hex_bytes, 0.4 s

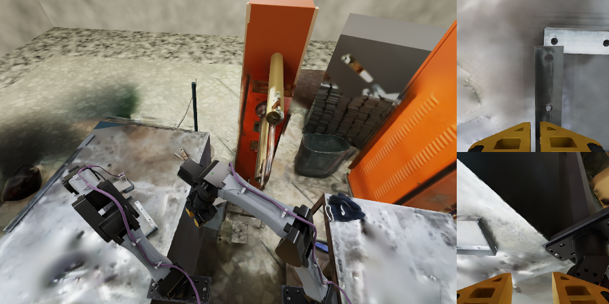R -98 670 281, -33 93 -14, 65 12 -75, 23. L -442 800 395, 14 98 17, 73 1 -68, 1. Camera 852, 1 76 65, 100 -2 0

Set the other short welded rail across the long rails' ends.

800800800800800800BF67F78028167FA8037FBFFF
